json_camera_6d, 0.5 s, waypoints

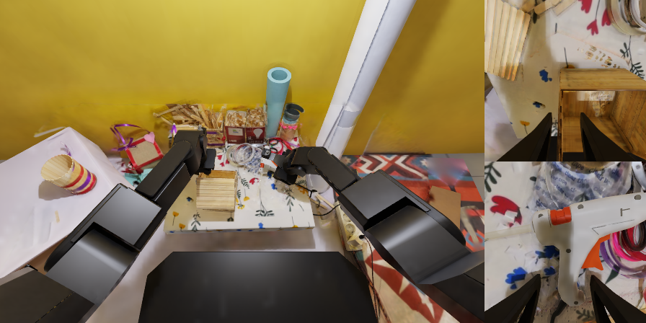R 136 36 778, -23 23 95, 40 -86 30, 53. L -126 33 695, 3 50 87, 100 3 -5, 30. Base. Camera 721, -1 -50 -87
{"right": {"position": [0.136, 0.036, 0.778], "rotation": [-0.886, -0.452, -0.106, 0.404, -0.863, 0.303], "gripper": 0.053}, "left": {"position": [-0.126, 0.033, 0.695], "rotation": [0.056, -0.868, 0.494, 0.998, 0.034, -0.054], "gripper": 0.030}, "base": [0.000, 0.000, 0.000]}

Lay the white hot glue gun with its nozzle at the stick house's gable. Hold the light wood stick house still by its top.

{"right": {"position": [0.136, 0.035, 0.780], "rotation": [-0.886, -0.452, -0.108, 0.404, -0.864, 0.302], "gripper": 0.052}, "left": {"position": [-0.130, 0.037, 0.697], "rotation": [0.067, -0.867, 0.494, 0.998, 0.053, -0.043], "gripper": 0.030}, "base": [0.000, 0.000, -0.001]}
